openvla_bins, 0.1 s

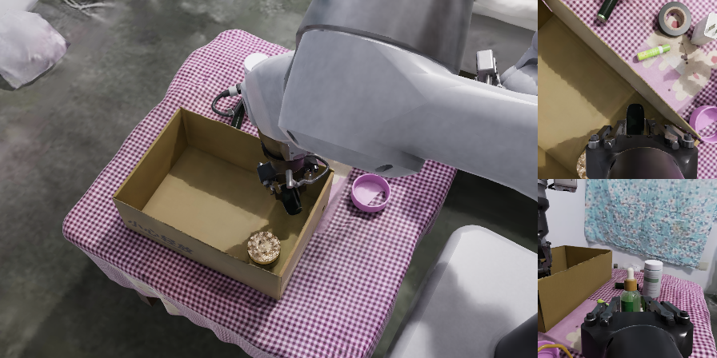R 147 -135 986, -97 2 25, 10 -87 48, 30. L 36 29 935, 7 45 89, 95 -29 8, 29. Camera 869, 0 -51 -86

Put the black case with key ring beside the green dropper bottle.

126 131 130 127 120 135 46 128 128 128 128 128 128 47
